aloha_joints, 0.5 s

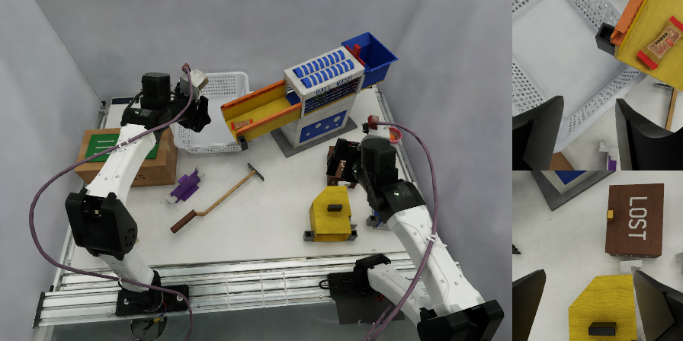R joints 11 52 50 -32 9 20, 285 -262 216, 84 0 -54, -12 -97 -20, 84. L joints -13 101 96 -29 23 18, 470 138 246, 65 -55 -52, -67 -74 -4, 50. Camera -141 10 932, 51 -3 -86, -7 -100 -1
[-0.232, 1.769, 1.669, -0.507, 0.407, 0.311, 0.60, 0.200, 0.900, 0.877, -0.554, 0.158, 0.346, 1.00]

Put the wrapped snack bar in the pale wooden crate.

[-0.323, 1.830, 1.754, -0.420, 0.521, 0.329, 0.60, 0.200, 0.900, 0.877, -0.554, 0.158, 0.346, 1.00]
